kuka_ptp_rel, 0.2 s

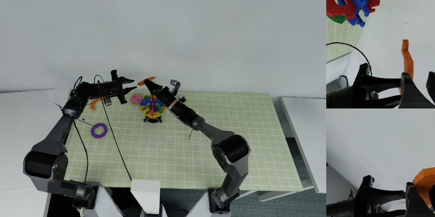R joints 32 103 -65 -26 -51 74, 413 36 335, 61 76 23, 59 -24 -77, 19. L joints -9 85 -78 -57 44 -78, 403 106 325, 59 -68 -44, 78 35 51, 22. Camera -128 -32 944, 55 0 -83, 3 -100 2

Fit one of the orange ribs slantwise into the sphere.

R: PTP_REL {A1 -0.07, A2 0.05, A3 -0.01, A4 -0.06, A5 -0.11, A6 -0.01}
R: GRIP(0.0)
L: PTP_REL {A1 0.00, A2 0.13, A3 -0.22, A4 0.03, A5 0.02, A6 -0.04}
L: GRIP(22.6)
